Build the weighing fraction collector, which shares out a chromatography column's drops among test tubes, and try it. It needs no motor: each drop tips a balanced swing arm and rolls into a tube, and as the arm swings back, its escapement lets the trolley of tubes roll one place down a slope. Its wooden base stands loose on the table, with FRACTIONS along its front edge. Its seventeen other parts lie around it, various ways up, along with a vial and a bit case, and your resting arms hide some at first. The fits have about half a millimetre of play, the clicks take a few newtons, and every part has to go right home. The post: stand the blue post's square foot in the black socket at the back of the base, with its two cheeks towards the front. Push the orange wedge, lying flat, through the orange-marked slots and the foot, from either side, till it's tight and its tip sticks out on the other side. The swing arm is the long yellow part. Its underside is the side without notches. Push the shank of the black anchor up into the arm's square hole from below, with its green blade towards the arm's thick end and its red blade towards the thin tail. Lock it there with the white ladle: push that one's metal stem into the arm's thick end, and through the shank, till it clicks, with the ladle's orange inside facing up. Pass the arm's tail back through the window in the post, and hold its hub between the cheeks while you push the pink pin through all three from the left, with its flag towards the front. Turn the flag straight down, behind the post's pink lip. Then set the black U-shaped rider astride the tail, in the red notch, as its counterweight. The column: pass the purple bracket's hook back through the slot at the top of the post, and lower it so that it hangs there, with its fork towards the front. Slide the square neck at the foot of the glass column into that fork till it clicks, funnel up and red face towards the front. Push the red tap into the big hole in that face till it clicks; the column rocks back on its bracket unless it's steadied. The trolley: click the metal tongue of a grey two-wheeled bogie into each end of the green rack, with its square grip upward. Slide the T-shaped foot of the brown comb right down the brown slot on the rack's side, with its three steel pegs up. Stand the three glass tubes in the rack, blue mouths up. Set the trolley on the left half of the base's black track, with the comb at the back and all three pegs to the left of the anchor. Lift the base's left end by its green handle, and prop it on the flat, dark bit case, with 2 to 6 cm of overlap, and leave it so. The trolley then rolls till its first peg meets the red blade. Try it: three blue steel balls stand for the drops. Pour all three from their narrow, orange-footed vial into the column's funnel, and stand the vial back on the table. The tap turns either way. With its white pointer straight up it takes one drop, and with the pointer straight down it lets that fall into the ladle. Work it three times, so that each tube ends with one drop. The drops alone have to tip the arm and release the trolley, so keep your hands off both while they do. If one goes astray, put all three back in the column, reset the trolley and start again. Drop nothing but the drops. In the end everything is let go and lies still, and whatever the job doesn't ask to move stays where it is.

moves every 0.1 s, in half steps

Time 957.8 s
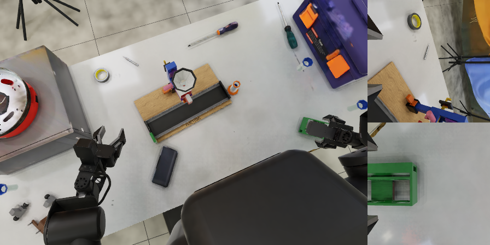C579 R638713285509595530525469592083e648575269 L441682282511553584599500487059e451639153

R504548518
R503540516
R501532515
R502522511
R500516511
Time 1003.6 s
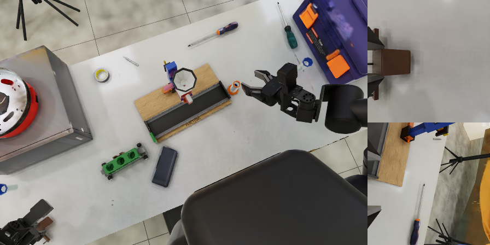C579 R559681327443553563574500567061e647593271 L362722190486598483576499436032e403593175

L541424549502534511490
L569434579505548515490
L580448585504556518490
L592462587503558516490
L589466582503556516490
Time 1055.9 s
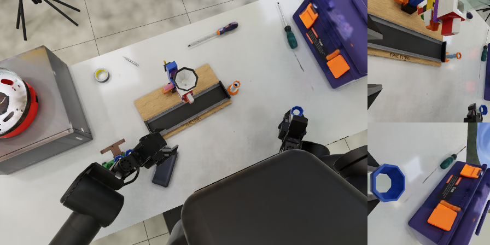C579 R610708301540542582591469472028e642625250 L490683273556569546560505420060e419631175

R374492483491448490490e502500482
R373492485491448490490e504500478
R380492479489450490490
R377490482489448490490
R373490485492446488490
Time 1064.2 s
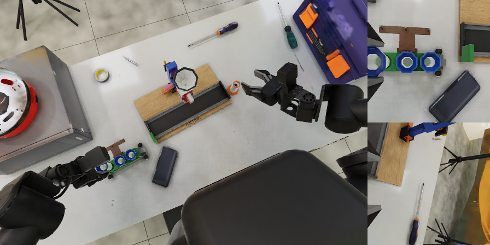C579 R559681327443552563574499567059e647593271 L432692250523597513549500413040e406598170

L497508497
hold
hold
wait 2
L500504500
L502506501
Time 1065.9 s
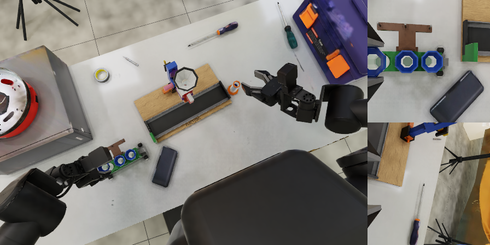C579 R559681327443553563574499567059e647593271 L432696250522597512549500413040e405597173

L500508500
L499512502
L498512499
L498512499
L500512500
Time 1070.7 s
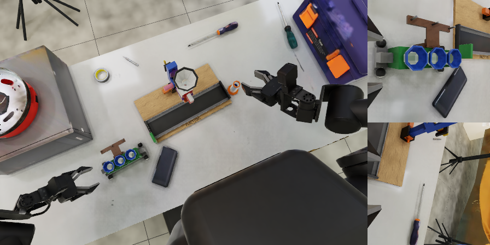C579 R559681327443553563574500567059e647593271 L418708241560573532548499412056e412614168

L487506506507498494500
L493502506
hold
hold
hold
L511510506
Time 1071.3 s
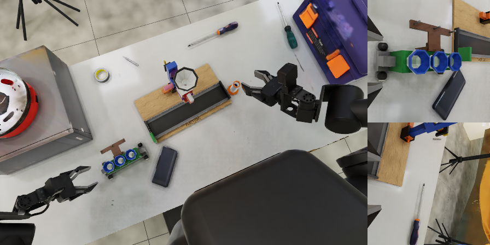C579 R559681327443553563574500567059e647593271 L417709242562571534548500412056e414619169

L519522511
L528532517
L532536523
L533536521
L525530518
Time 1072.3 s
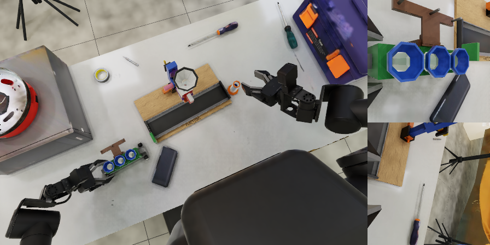C579 R559681327443553563574500567059e647593271 L428722248562571534548500412056e420630172

L508510507
L507510505
L503506503
L503506503
L505508504
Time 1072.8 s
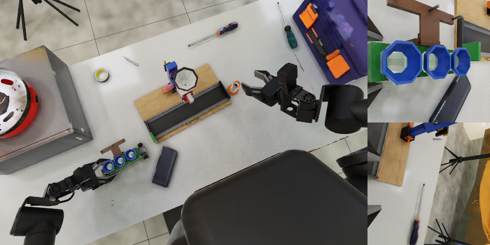C579 R559681327443553563574500567059e647593271 L429723249562571534548500412056e421631173

L505508504
L501504503500500500460
L497500501500500500460
L500500500500500500460
L500500500500500500463
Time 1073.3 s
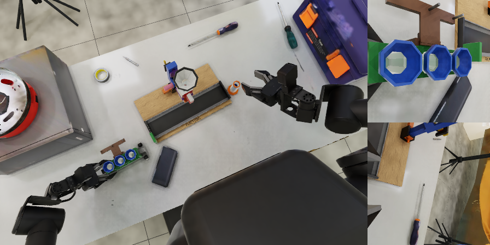C579 R559681327443553563574500567059e647593271 L430724249562571534548500412038e421632173

L500500500500500500463
L500500500500500500463
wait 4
L500488500
L500474500
L511430506
L522396510
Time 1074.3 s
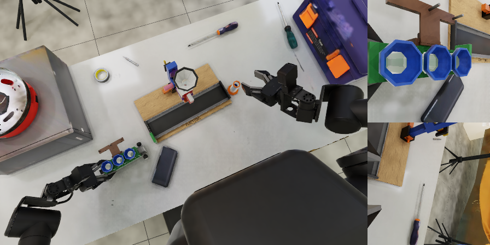C579 R559681327443553563574500567059e647593271 L431715250562571535549499413038e417624170

L558396515
L586412515
L613434518
L620454523
L626468527
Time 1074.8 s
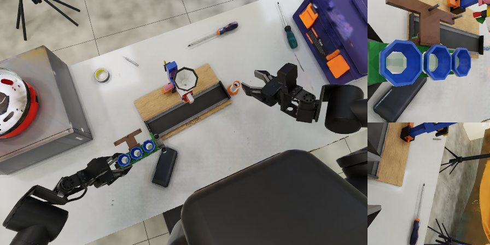C579 R559681327443553563574500567059e647593271 L453698255561572534549499413038e411610167

L627476532
L627486538
L627492543
L621512547
L615530551504502495490
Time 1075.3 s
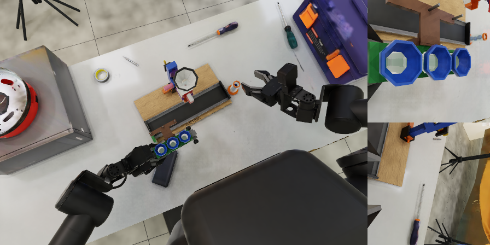C579 R559681327443553563574500567059e647593271 L483701264561572534549500413038e420629171

L583554546
L551570542
L519562528
L508544520
L500520513
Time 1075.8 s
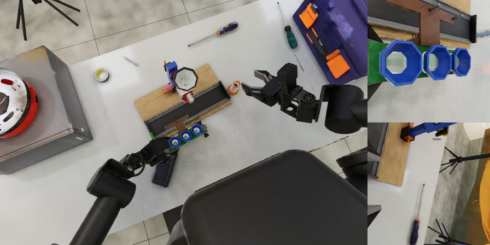C579 R559681327443553563574500567059e647593271 L492715271562571534548499412038e430642178

L502502507
L504494506
L505494504
L503496503
L501496503
L501496503
L501496503
L501496503
L501496503
L502496501
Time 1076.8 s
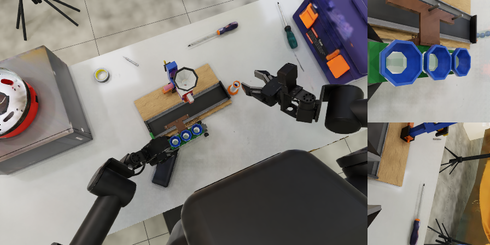C579 R559681327443553563574500567059e647593271 L492716271562570534548499412038e431643179

hold
hold
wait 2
L493502514
L485504529
L480504537
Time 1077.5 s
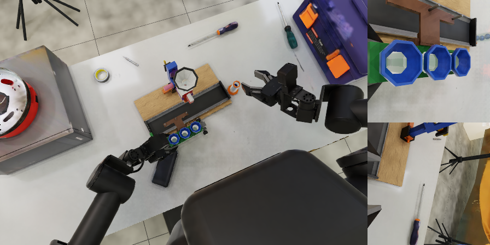C579 R559681327443553563574500567059e647593271 L491716275563570534548499412038e431644181

L480504537503500499490
L480506537
L477506539
L478502541
L478500543
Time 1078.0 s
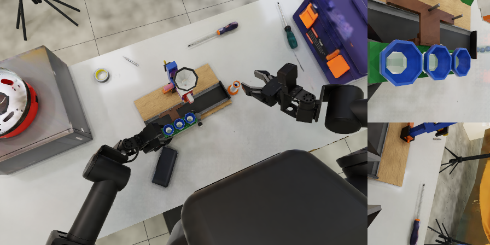C579 R559681327443553563574500567059e647593271 L485717284563570534548500412038e431646187

L488500527
L489500524
L489502524
L485500529
L492500516
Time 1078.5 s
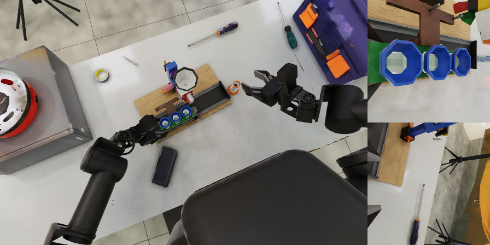C579 R559681327443553563574500567059e647593271 L482717290563570534548500412038e432647192

L495500513
L495500513
L493500514
L493500512
L495500513
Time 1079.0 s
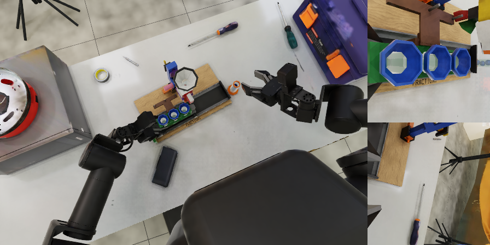C579 R559681327443553563574500567059e647593271 L481717292563570534548500412038e432647194

L495500513
L496500511
L498500506
hold
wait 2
L501502503
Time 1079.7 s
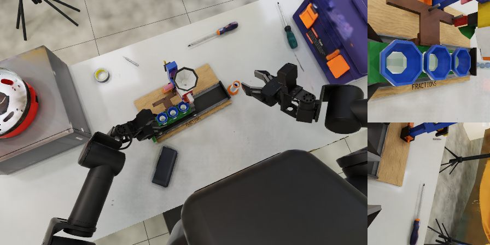C579 R559681327443553563574500567059e647593271 L480717294563570534548500412038e432648196

L500504504
L503508503
L505510504
L503508503
L503508503
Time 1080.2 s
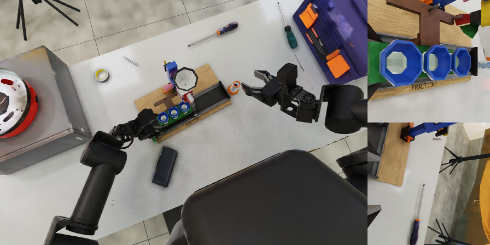C579 R559681327443553563574500567059e647593271 L481719295563570534548499412038e433648197

L503510503
L503510503
L500506504
L501504503
L501504503
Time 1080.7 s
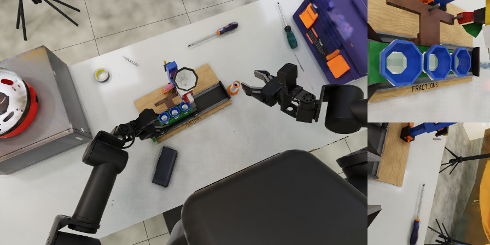C579 R559681327443553563574500567059e647593271 L481720295563570534548500412038e434649198

L501506503
L501506503
L501504503
L501504503
L501506503
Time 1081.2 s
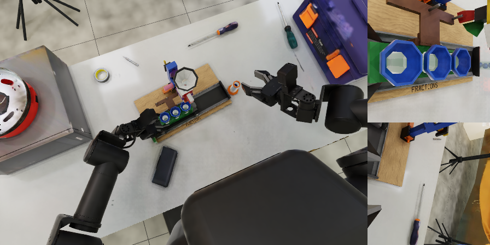C579 R559681327443553563574500567059e647593271 L482721296564569534548500412038e435649198

L499506502
L497508501
L497508501
L496506499
L494506498
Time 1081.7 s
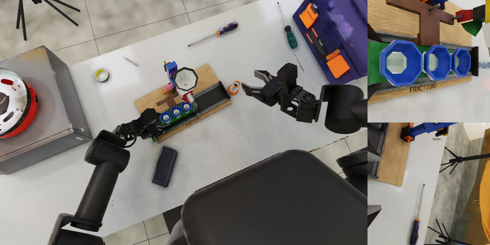C579 R559681327443553563574500567059e647593271 L483721296564569534547500412038e435650199

L494506498
L494506498
L494506498
L494506498
L494506498
L500500500500500500490
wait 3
L500500500500500500517
L500500500500500500517
L500500500500500500515
L500500500500500500505
hold
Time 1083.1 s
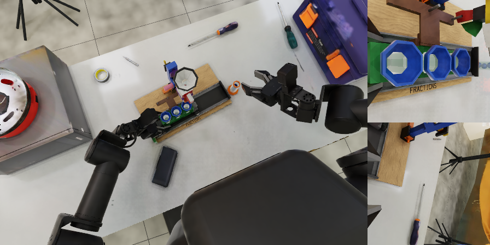C579 R559681327443553563574500567059e647593271 L483721296564569534547500412053e435650199

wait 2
L493492495
L484484490
L474474484
L471468481
L467464479
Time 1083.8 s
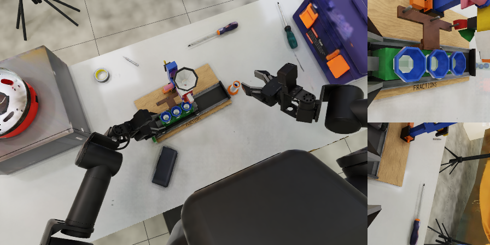C579 R559681327443553563574500567059e647593271 L477715294564569535548500412053e430646193

L466464477
L468448454501490498534
L470432431504480495534
L496440407507472494523
L519452396507464492506
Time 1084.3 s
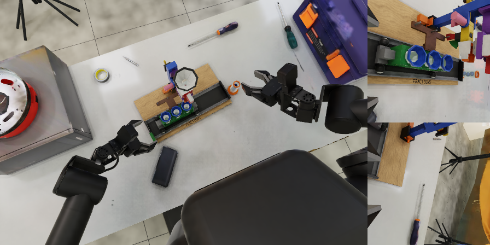C579 R559681326443553563574500567059e647593271 L471700280558565550563504423087e424634174

L535474381506462489500
L532490379506462489500
L525514375504462489500
L518526375503464491500
L512544374502466490500
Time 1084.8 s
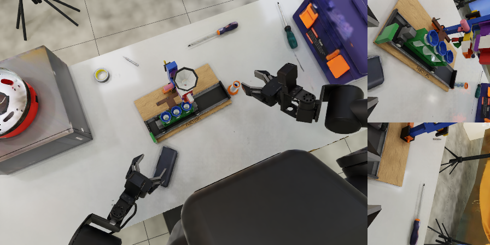C579 R559681326443553563574500567059e647593271 L476700252541555573586504449087e433619147

L506554379503466491500e583476430
L509566401503468492500e588504451
L514572422501470492500
L515554471502482494500
L514540507501492498500
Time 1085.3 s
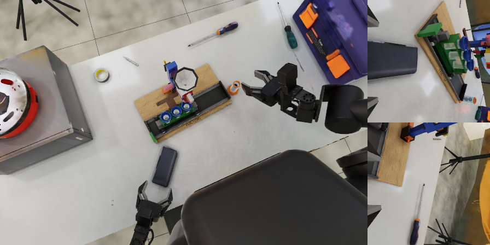C579 R559681326443553563574500567059e647593271 L478713234526551582595500470087e451621138

L506514519
L504504506
hold
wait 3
L502508511
L506516524500498500500
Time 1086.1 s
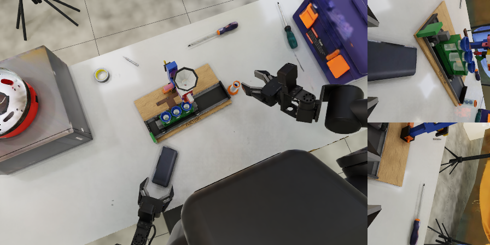C579 R559681326443553563574500567059e647593271 L479716238524550583596501472087e453625140

L510524538
L512528543499498497500
L509524544
L510520538
L509516529
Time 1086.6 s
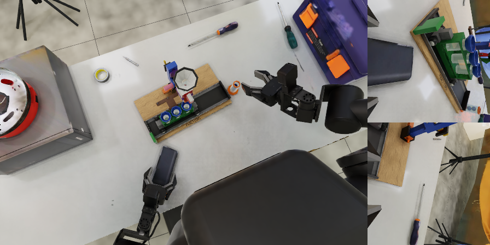C579 R559681326443553563574500567059e647593271 L481722247524550583596500473087e457633145

L508510520
L506508517
L505510515
L504508512
L505508510
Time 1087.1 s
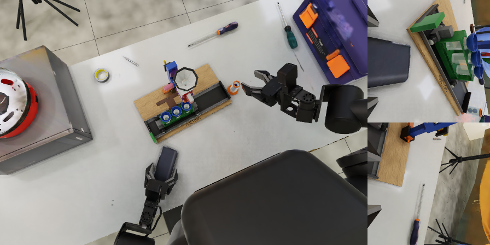C579 R559681326443553563574500567059e647593271 L482725251524550583596500473087e458637147

L505506510
L504504506
L504504508
L504506508
L502504505500500500460
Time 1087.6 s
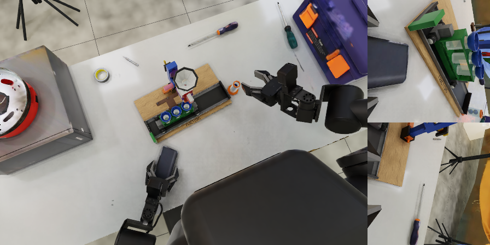C579 R559681326443553563574500567059e647593271 L483726254524550583596500473082e459638149

L502502501500500500460
L502502501500500500460
L500502500500500500460
L501500498500500500460
L501500498500500500460
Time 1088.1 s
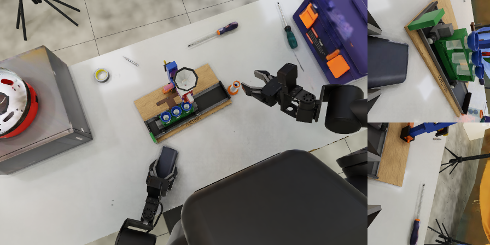C579 R559681326443553563574500567059e647593271 L483726254524550583596500473071e458638149

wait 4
L500488500
L500476500
L490430505500504500490
L478392509500510500490
L445394522504528500490
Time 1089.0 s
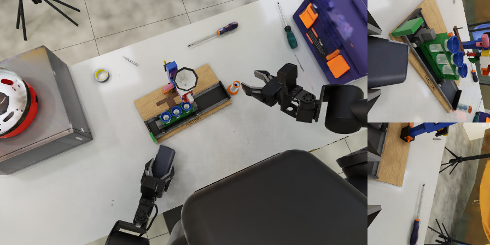C579 R559681326443553563574500567059e647593271 L480712255530551581594498467071e451631146

L418418527503542499490
L386460539503548503490
L381486546505552504490
L376512554502550505490
L379522562503550503490
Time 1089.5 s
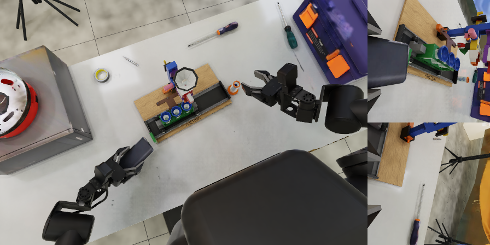C579 R559681326443553563574500567059e647593271 L454707262564550558569497427071e428630162

L404536575503542503490
L423546589505534504490
L463548589504524500490
L485550588504512501490
L504538565502508501490
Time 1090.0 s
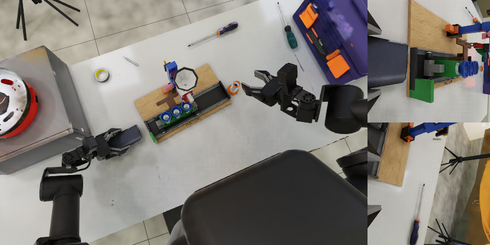C579 R559681326443553563574500567059e647593271 L443720280576550541548499413071e430646195

L506526547
L501510526
L500500511
L499496504
L501496503
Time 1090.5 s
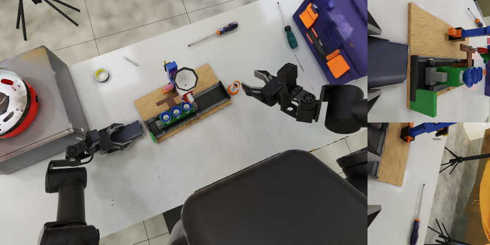C579 R559681326443553563574500567059e647593271 L444723284576550541548499412071e432648204

L501496503
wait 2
L503500503
L506504507
L508506507
L505502508
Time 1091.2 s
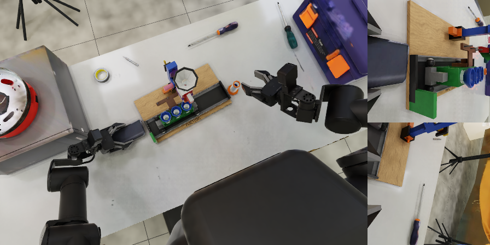C579 R559681326443553563574500567059e647593271 L445724284576550541548499412071e433648205

L505500508
L507502509503498499490
L509504510
L506502507
L502498507
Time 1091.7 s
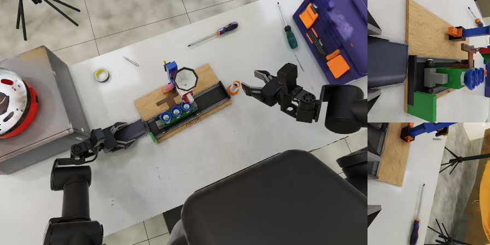C579 R559681326443553563574500567059e647593271 L446725286576550542549499413071e434649206

L499500504
L500502504
L500502504
hold
hold
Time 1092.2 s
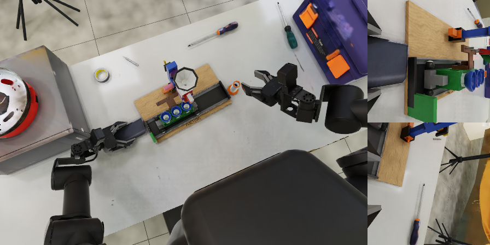C579 R559681326443553563574500567059e647593271 L446726286576549542549500413071e435649208

hold
hold
L500500500
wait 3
L500500500500500500517
L500500500500500500517
L500500500500500500515
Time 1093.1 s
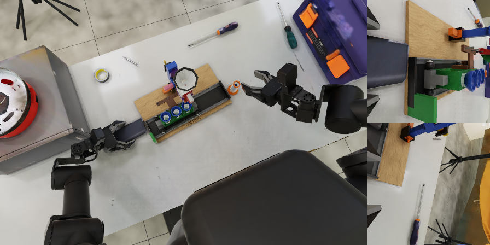C579 R559681326443553563574500567059e647593271 L446726286576550542549500413084e434649208

L500500500500500500505
hold
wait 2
L489494494
L481486489
L464474476
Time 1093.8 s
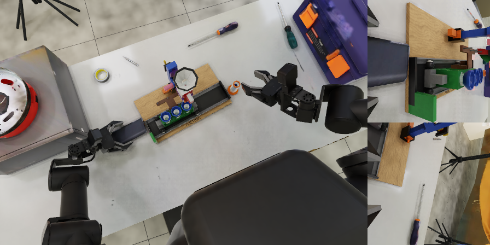C579 R559681326443553563574500567059e647593271 L444724285576549542548500412086e433648204

L457464465
L454440440500498500471
L456420422500496500471
L487438459492486499479
L523458508486476497495
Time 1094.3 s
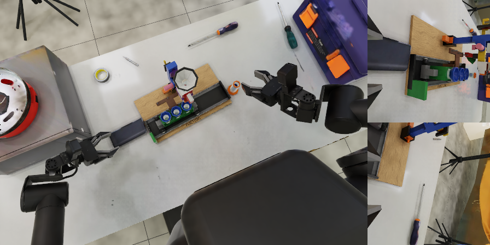C579 R559681326443553563574500567059e647593271 L436709276572551547557496418059e424640185

L558480557489478496500
L571498586490482498500
L579488604490486498500
L576470607492490499500
L572452605494494500500
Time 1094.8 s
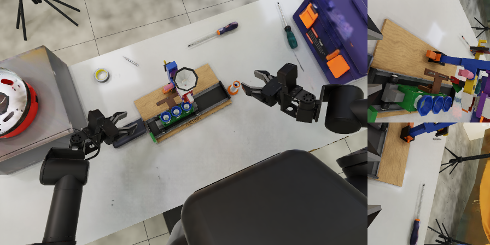C579 R559681326443553563574500567059e647593271 L453706297565556551569486429059e427643190

L573446602491496501500
L573438597488498504500
L578432590485500507500
L556454523477504517500
L535480457469510527500
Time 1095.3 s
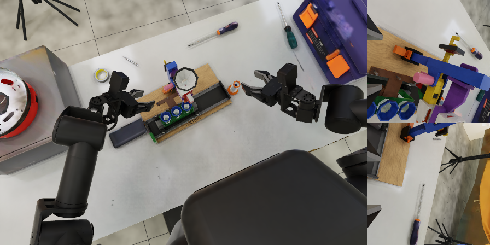C579 R559681326443553563574500567059e647593271 L469696311559571539571478433059e428644208

L505504406469512531500
L492504388476516530500
L488474389479518535500
L497436399479522539500
L502424443489520530500
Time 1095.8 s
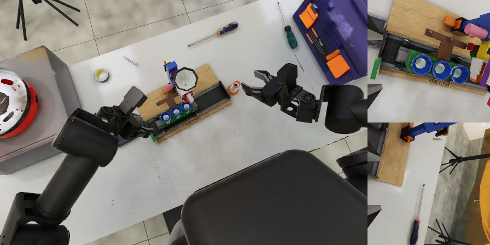C579 R559681326443553563574500567059e647593271 L467689285537592513567483427059e418634209

L503438475497516520500
L502452488499510515500
L501458492500508513500
L492444497498506516500e454388566
L492432497498508518500e463380572
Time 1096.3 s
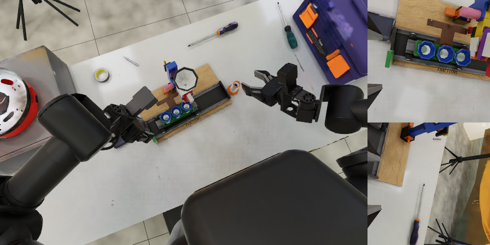C579 R559681326443553563574500567059e647593271 L470679280528596506561487422059e411618222

L492416497498512523500e474362582
L494406500499514527500e488354585
L496456500500520534500e514390588
L499512497499524538500e538434588
L504578489495516526500
